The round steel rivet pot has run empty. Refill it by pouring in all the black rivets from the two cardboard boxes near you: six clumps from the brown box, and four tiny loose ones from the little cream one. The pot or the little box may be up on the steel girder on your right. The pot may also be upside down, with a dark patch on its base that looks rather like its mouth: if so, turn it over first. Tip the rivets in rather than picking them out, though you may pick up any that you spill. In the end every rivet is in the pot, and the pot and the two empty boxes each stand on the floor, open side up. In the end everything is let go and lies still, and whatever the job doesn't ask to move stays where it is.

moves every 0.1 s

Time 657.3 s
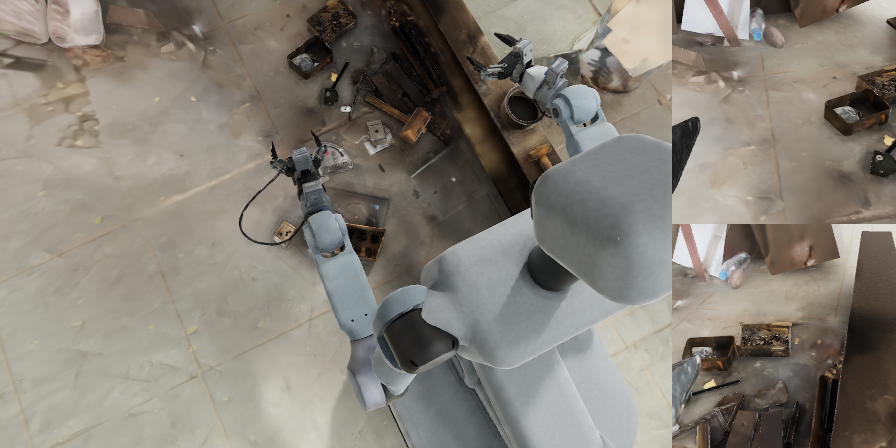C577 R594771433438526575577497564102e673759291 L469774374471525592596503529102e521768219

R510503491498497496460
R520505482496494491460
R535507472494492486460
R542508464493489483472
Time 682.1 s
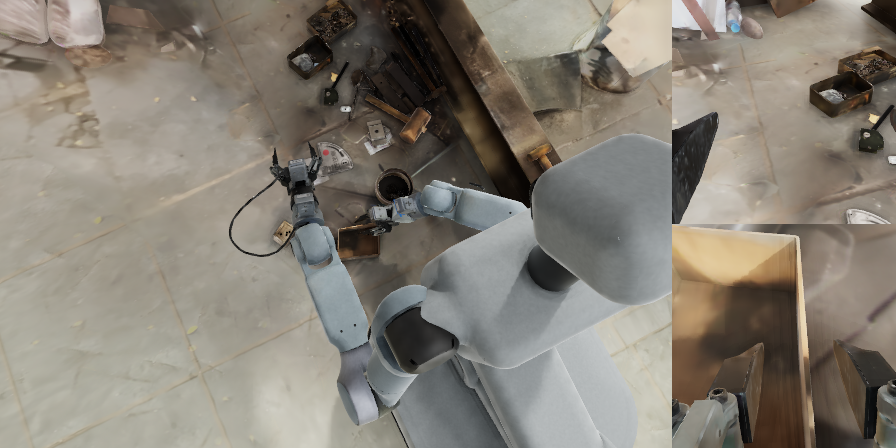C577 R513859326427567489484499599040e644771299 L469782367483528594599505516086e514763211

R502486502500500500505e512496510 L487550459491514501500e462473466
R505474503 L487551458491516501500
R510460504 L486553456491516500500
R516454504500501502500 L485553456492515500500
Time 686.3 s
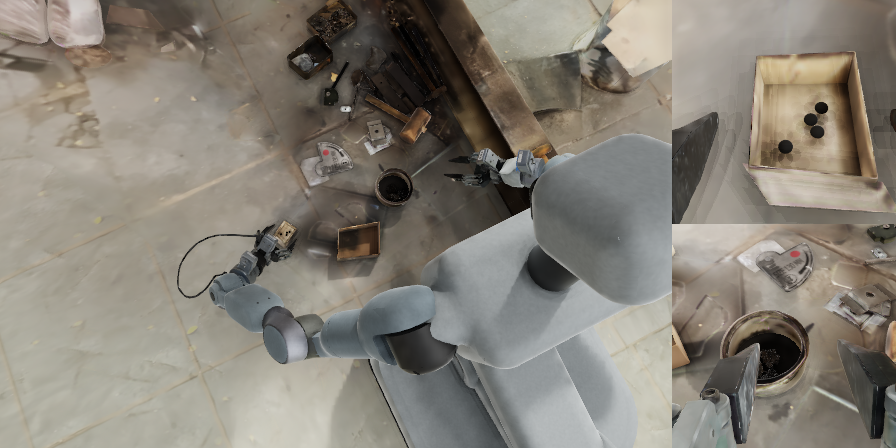C577 R576807358424558529535499594043e696734276 L457864327547558566582500442081e478757245

L499501499500500500460
L499500500500500500460
L501500500500500500460
L501500500499500500460
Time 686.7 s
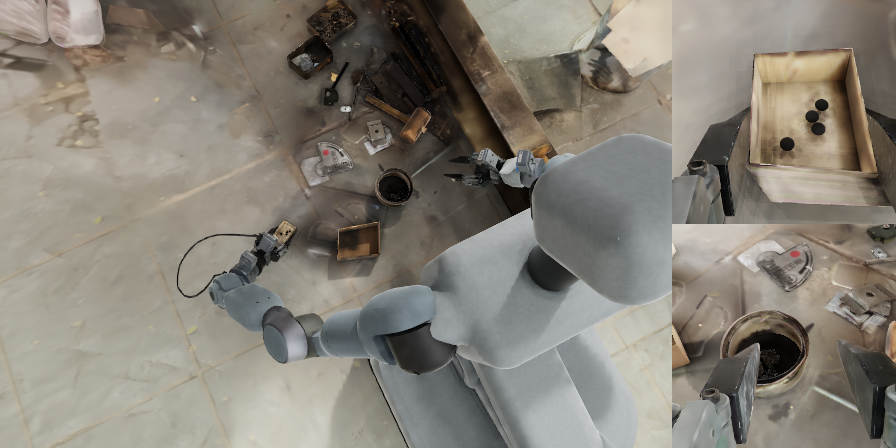C577 R576807358424558529535499594043e696734276 L457864327547558566582500442053e478756245

L500500499500500500460
L499500499500500500460
L499487500
L500475500
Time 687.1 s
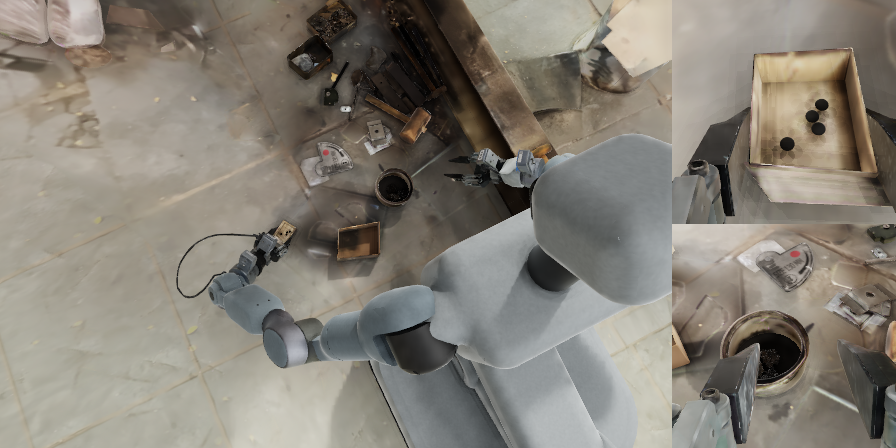C577 R576807358424558529535499594043e696734276 L456861327547559566582499443052e478756240

L510462507501504503490
L522457514502507505490
L540464526503512508490
L551477531502515510490
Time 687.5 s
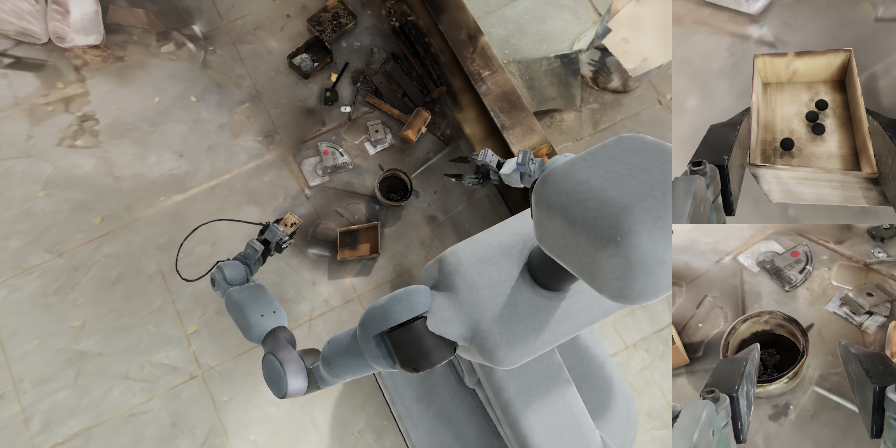C577 R576807358424558529535499594043e696734276 L465849332548563561576506435052e478753227

L559484535502517510490
L558486536502517510490
L558486537502517511490
L557485539503517511490
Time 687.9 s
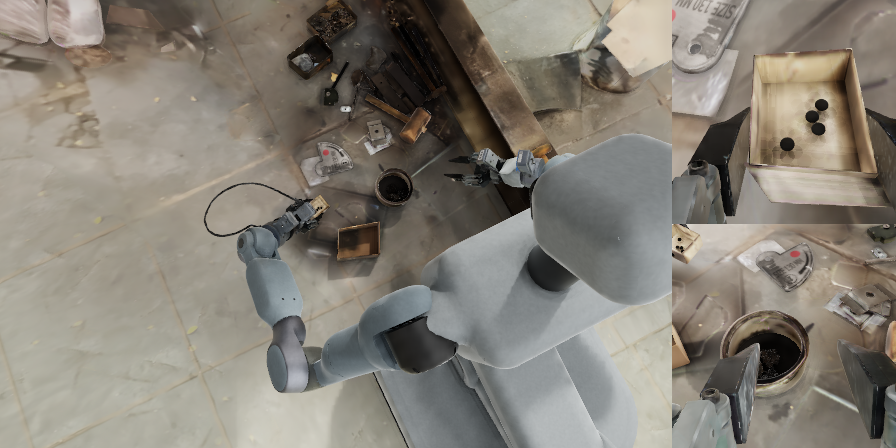C577 R576807358424558529535499594043e696734276 L487845344550571550557517419052e479755230

L557485538503517510490
L557486537503516510490
L556486537502516511490
L558485536502517510490
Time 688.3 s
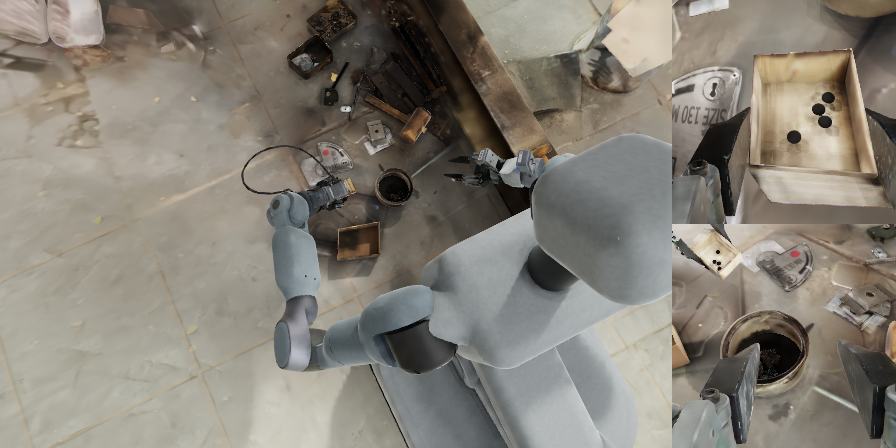C577 R576807358424558529535499594043e696734276 L508842357548578540534526410052e481758240

L553485534502515509490
L546488530502513509490
L535491522501510506490
L526492516501508504490
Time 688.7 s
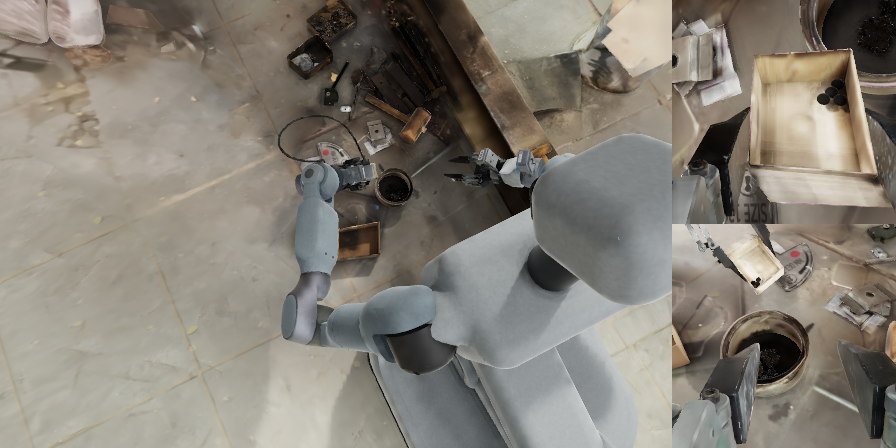C577 R576807358424558529535499594043e696734276 L524838367546582534516530406052e484761252

L511497508500504503490
L505499503
hold
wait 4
L504499501502504504490
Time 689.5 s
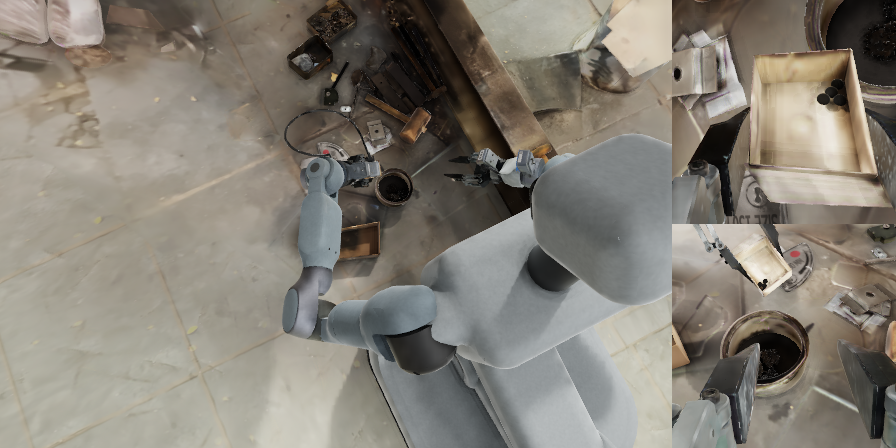C577 R576807358424558529535499594043e696734276 L526838368545583533512531406052e484761255

L506498502504508508490
L511496504507513512490
L512496505509516515490
L517497503511518516490
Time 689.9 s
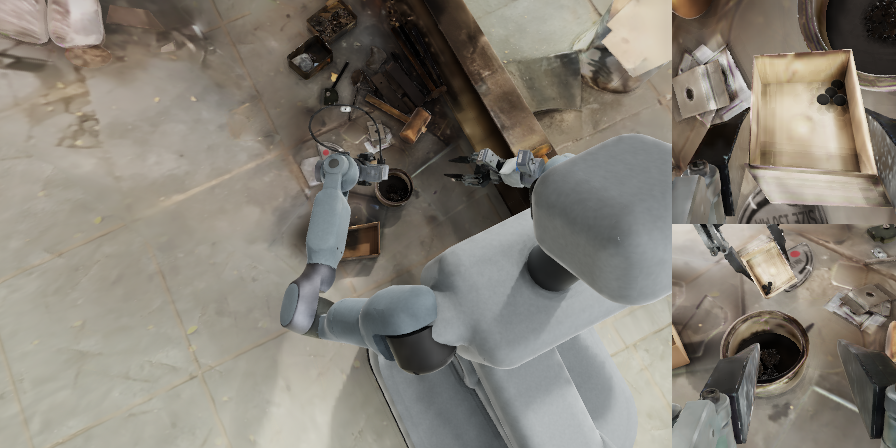C577 R576807358424558529535499594043e696734276 L528838370536587534492539408052e483760256

L519497501513519516490
L520499497514519515490
L521500496514518514490
L521502490515517514490
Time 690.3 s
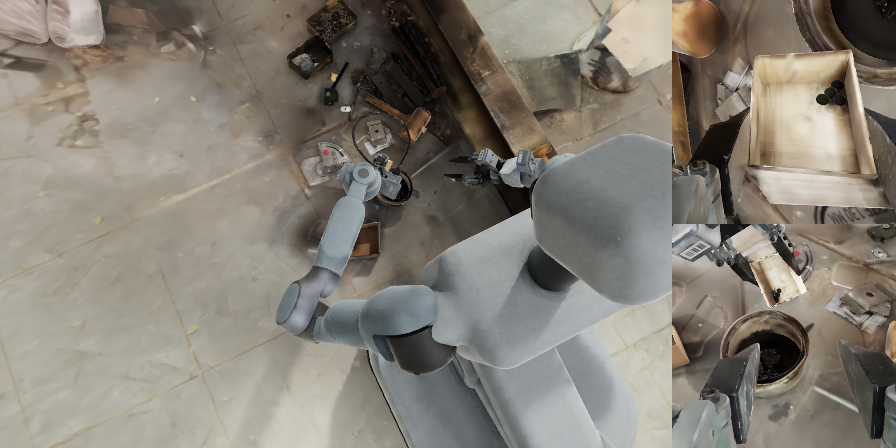C577 R576807358424558529535499594043e696734276 L535837371524586546456552427052e481758254

L521503488517517513490
L518505485517514512490
L516506486517512511490
L514506487516510509490
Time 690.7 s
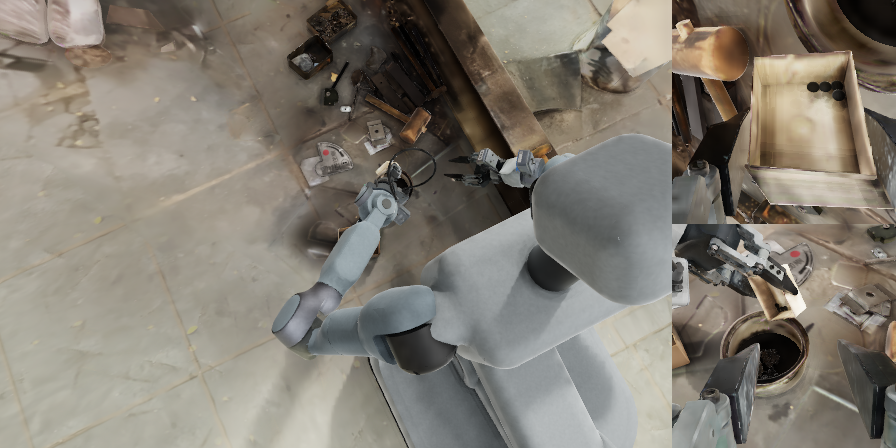C577 R576807358424558529535499594043e696734276 L540837368520575563434558452052e479757246

L510507489515508508490
L506506490515507508490
L505507489515506508490
L504506489515504508490
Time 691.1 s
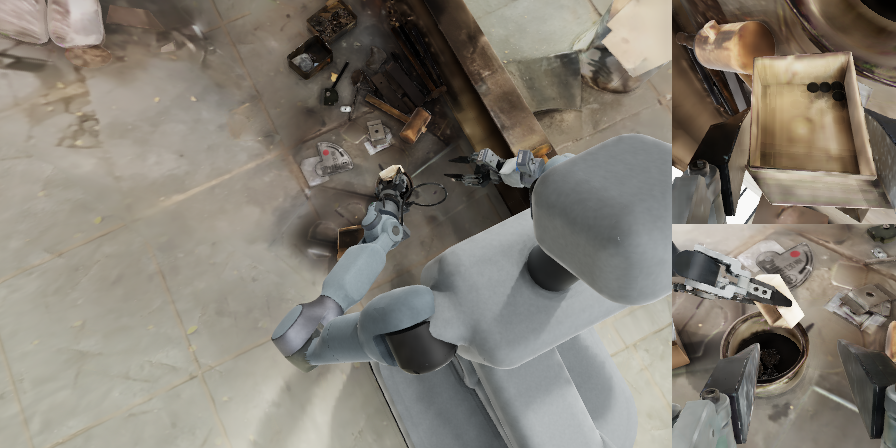C577 R576807358424558529535499594043e696734276 L542837367518560578424559473052e479757240

L505506488515504507490
L504506488516504507490
L503507489516503507490
L504508488515502507490
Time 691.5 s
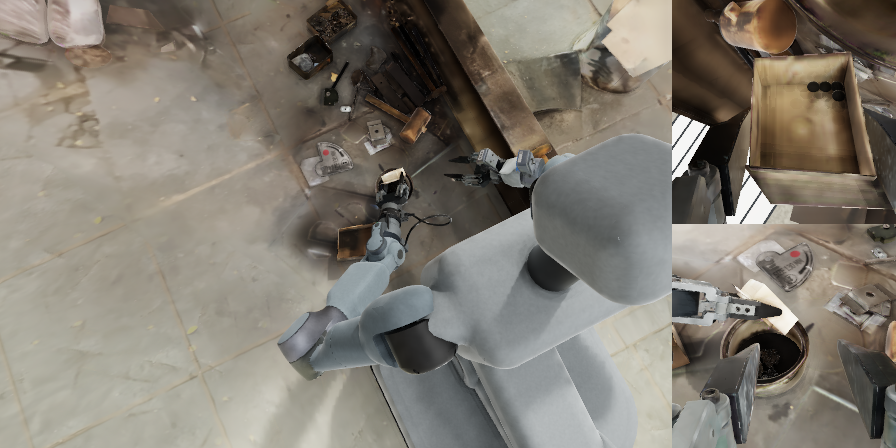C577 R576807358424558529535499594043e696734276 L544837364517540590417555491052e482758236

L504507489515502507490
L502508490512502505490
L501508492509501504490e522510488
L500506495505500503490e517507488
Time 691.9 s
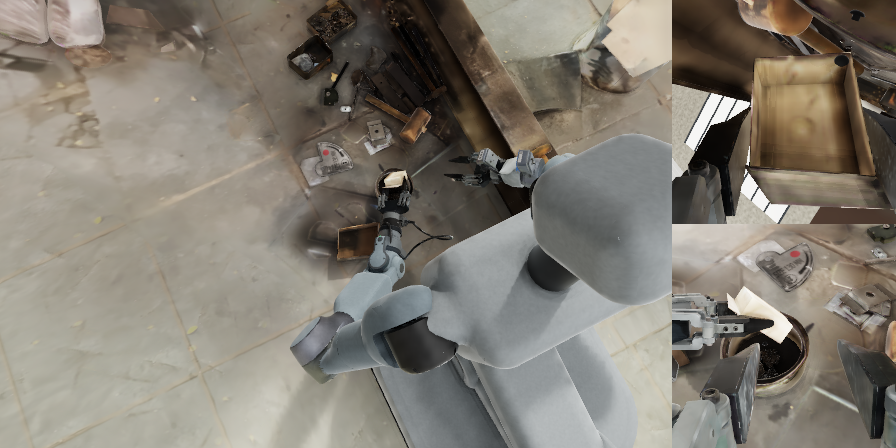C577 R576807358424558529535499594043e696734276 L545837362517525595413550503052e488762234

L498506496
L497503498
hold
hold
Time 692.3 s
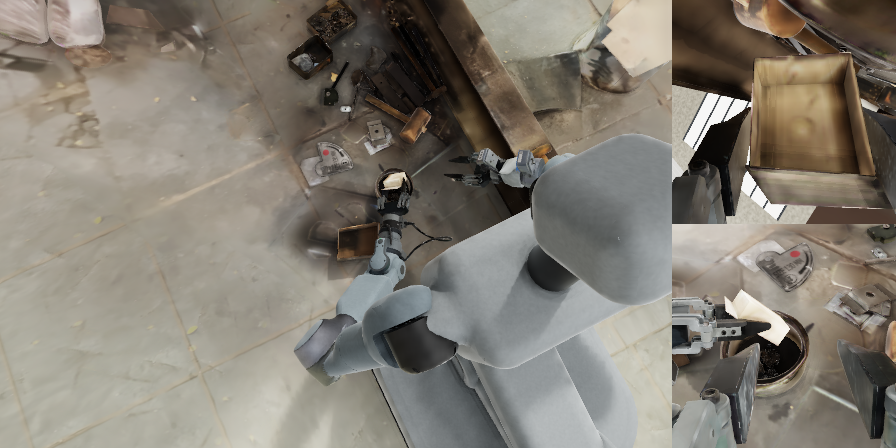C577 R576807358424558529535499594043e696734276 L545838361516525596413549502052e490762233

hold
hold
L494500497498498494490
L489499495497495489490
L481497493496492484490e507497477
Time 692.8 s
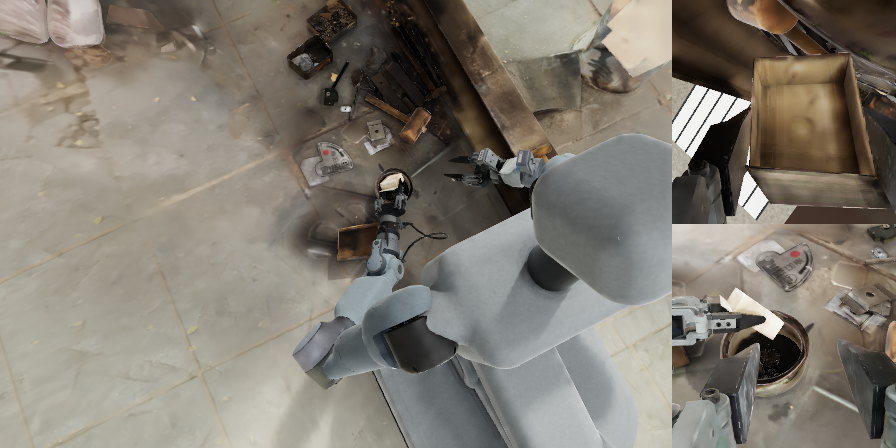C577 R576807358424558529535499594043e696734276 L542838360515526595419559497052e489761230

L478496491496490479490e511497471
L468497488494487474490
L464497486493486471490
L457497484494485470490
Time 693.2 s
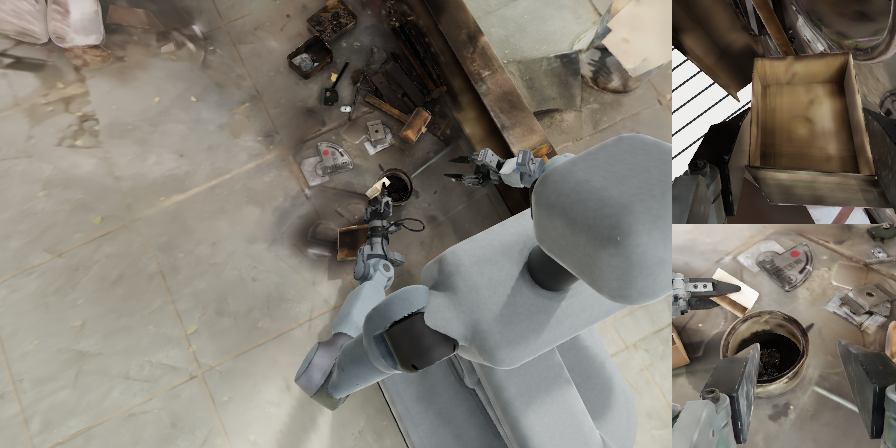C577 R576807358424558529535499594043e696734276 L529838355508531595450583477052e491759220

L455498482494485469490e500487471
L448502479493485469490e497484472
L442502478493484469490
L439504478493485470490
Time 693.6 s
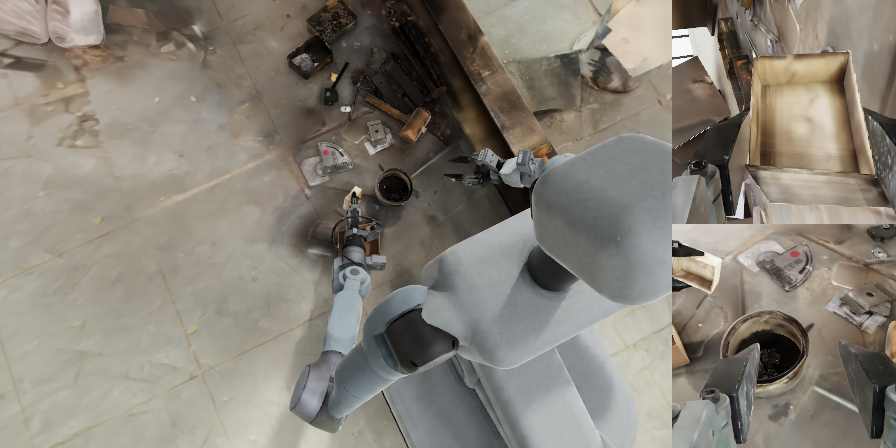C577 R576807358424558529535499594043e696734276 L508840347504539592499592461052e488753210

L440505478494485470490
L440509478494485471490
L442514477493485471490
L442518477492485470490
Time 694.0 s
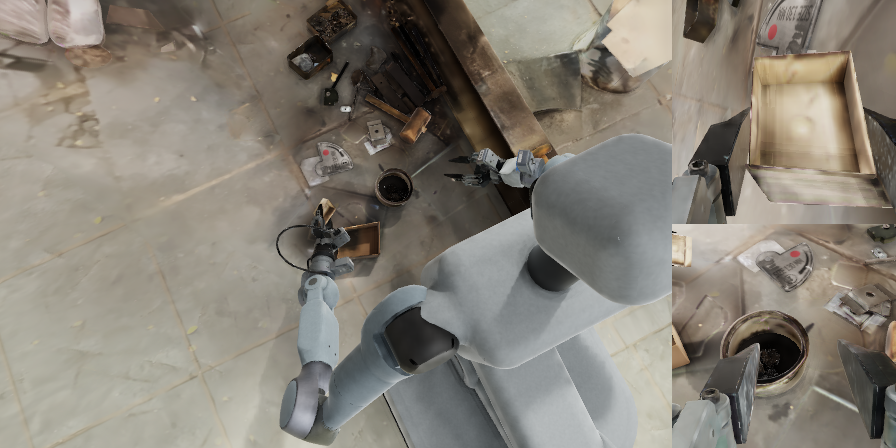C577 R576807358424558529535499594043e696734276 L486844338503547588547577457052e484747206

L443520477492485470490
L446521479493486471490
L449519483493486472490
L457516487493486473490
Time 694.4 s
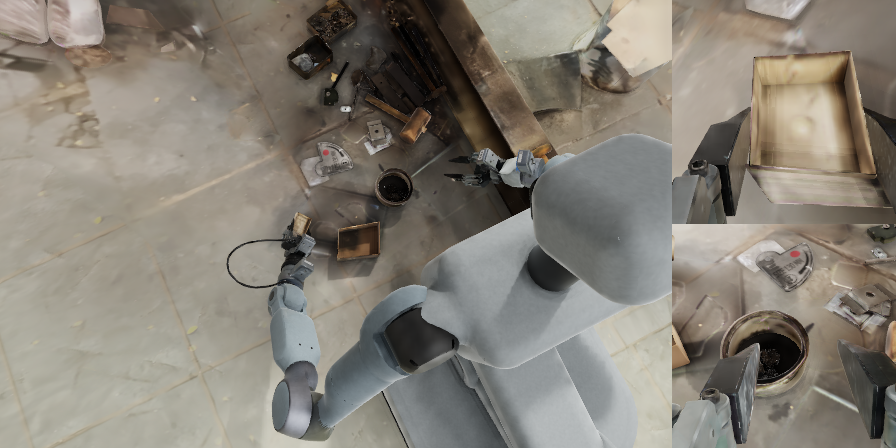C577 R576807358424558529535499594043e696734276 L467852331508555583583543464052e481746207

L464513490494486474490
L473511492494488475490
L477511493494488476490
L483513497496491483490
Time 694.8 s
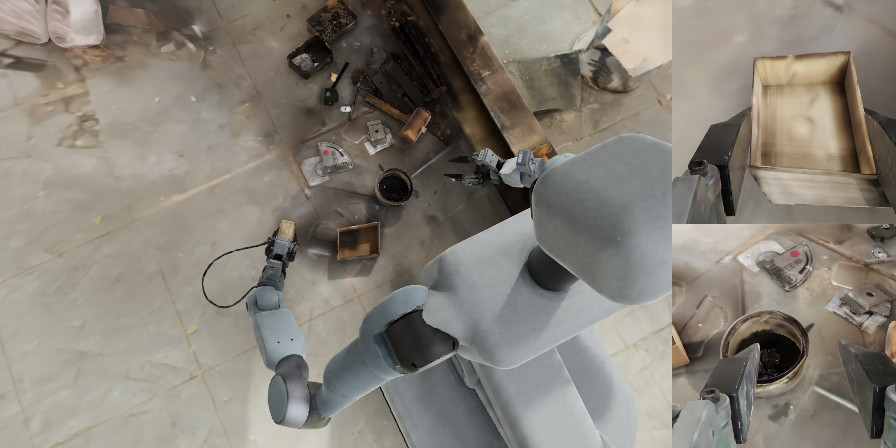C577 R576807358424558529535499594043e696734276 L457857327514558580597508477052e480748212

L488517498498494489490
L494517499499497494490
L496516500
L499509501
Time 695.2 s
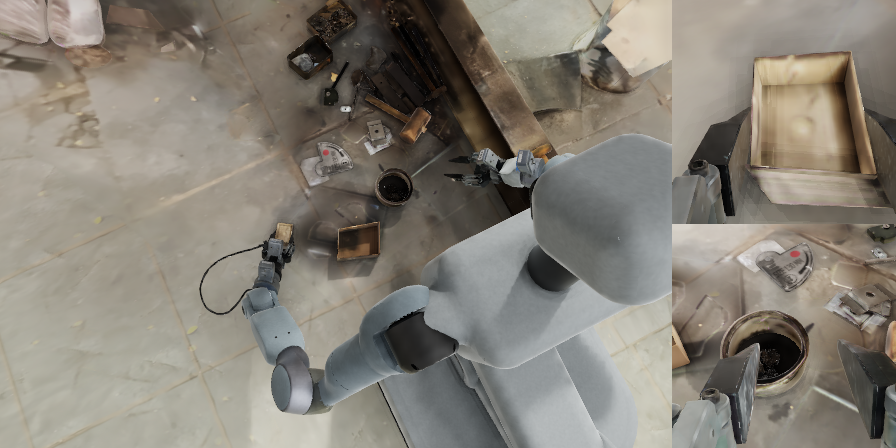C577 R576807358424558529535499594043e696734276 L455863327515558580598500481052e481752218

L500503501
hold
hold
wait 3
L501501499499500500534
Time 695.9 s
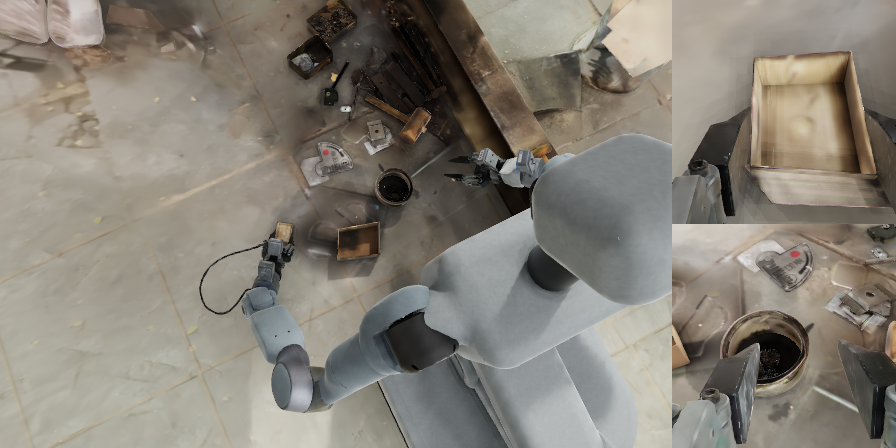C577 R576807358424558529535499594043e696734276 L455863327515558580598500481053e481753218

L501501499499500500534
L501500500500500500530
L499498502501500500512
L499498501
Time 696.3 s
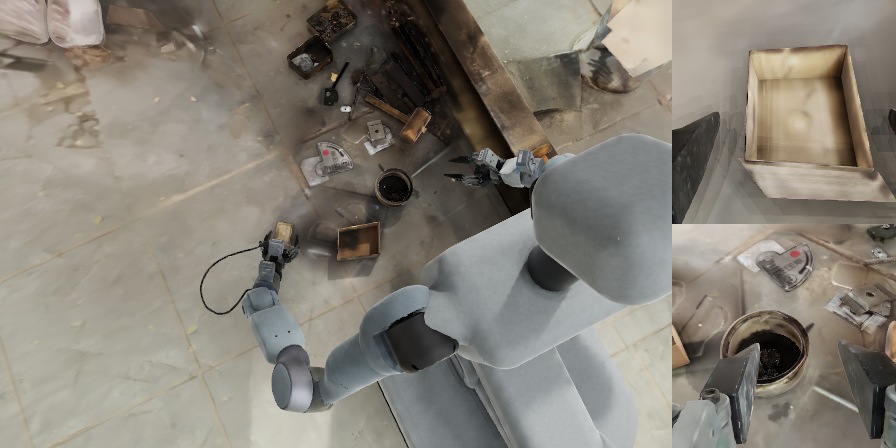C577 R576807358424558529535499594043e696734276 L455864326515559579598500481085e482753218

hold
L500498502
hold
L499487496
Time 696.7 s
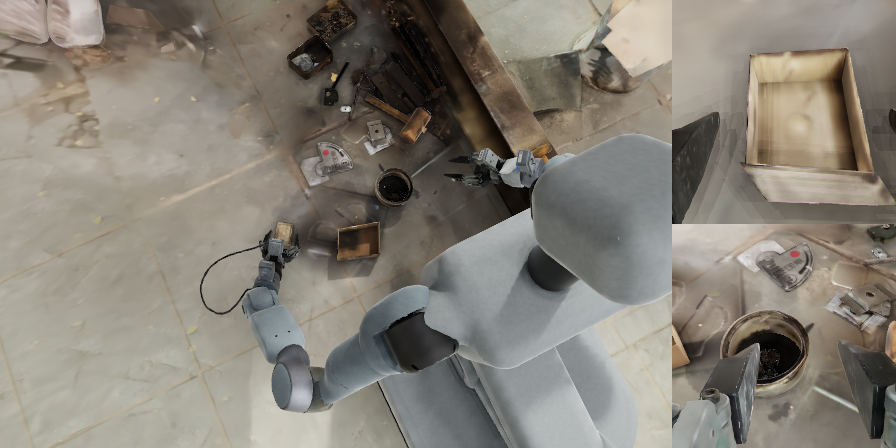C577 R576807358424558529535499594043e696734276 L455863327515558580598500481085e481751217

L498476491
L497462486
L499453483
L500451481
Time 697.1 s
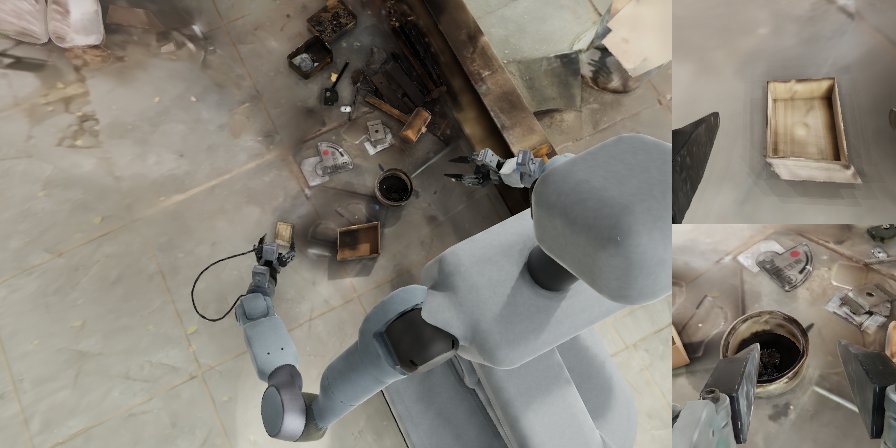C577 R576807358424558529535499594043e696734276 L453848321515559580598500482085e477741206

L501454480
L502466483
L501475487
L501488493
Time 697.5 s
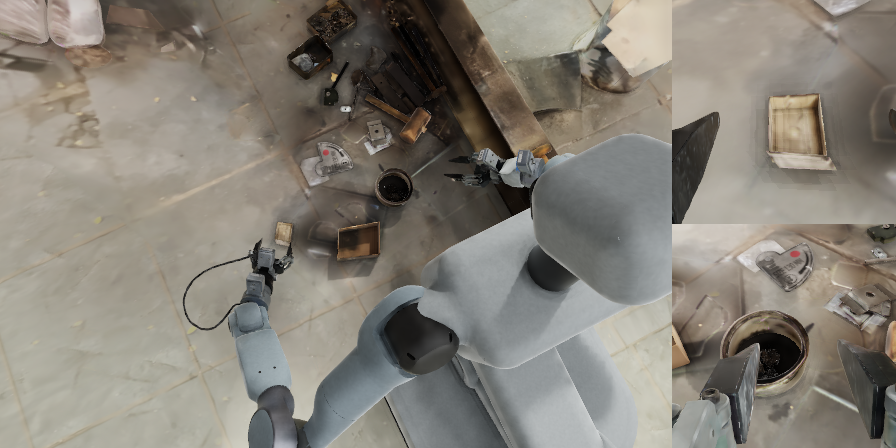C577 R576807358424558529535499594043e696734276 L453835315515558580598500481085e474730197

L500496497
hold
hold
hold
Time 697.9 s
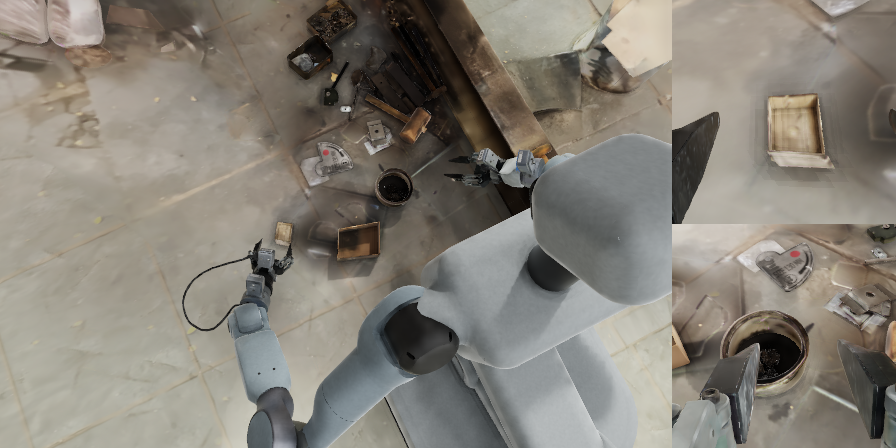C577 R576807358424558529535499594043e696734276 L453835315516558580598500481085e474729196

hold
hold
hold
hold
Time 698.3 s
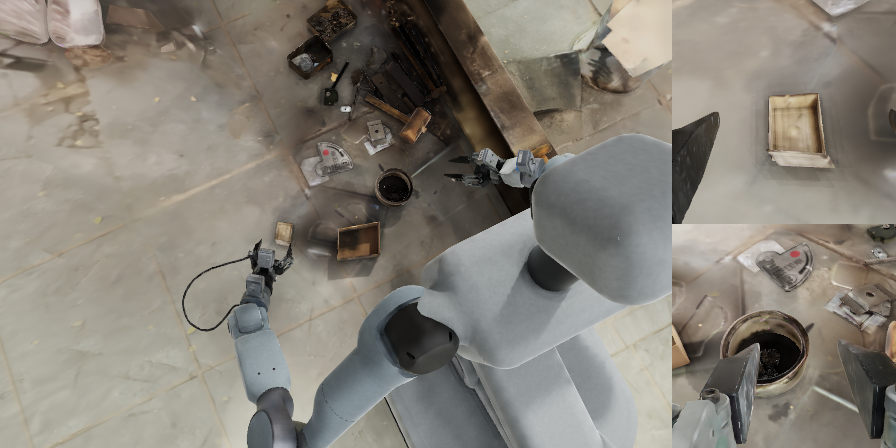C577 R576807358424558529535499594043e696734276 L453835314515558580598500481085e474729196

hold
hold
hold
hold
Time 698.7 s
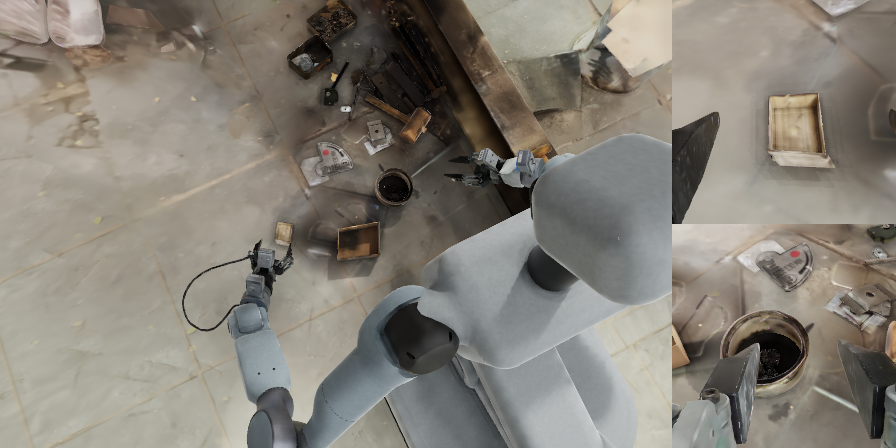C577 R576807358424558529535499594043e696734276 L453835314515558580598500481085e474729196

hold
hold
hold
hold
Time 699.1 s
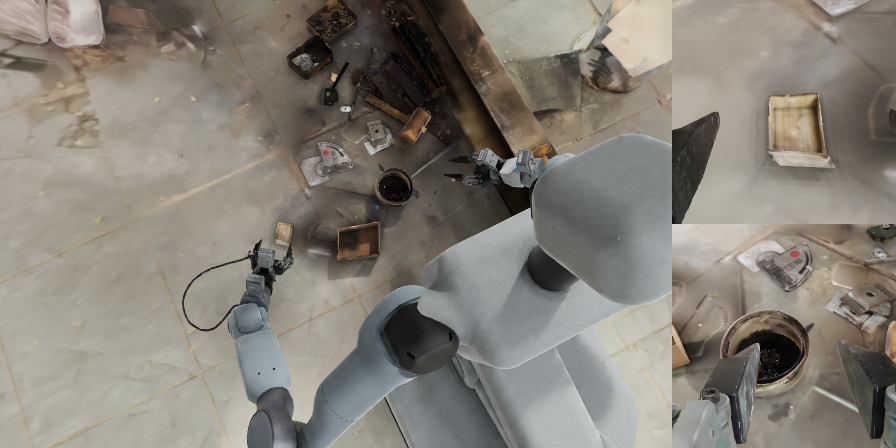C577 R576807358424558529535499594043e696734276 L453835314515558580598500481085e474729196

done
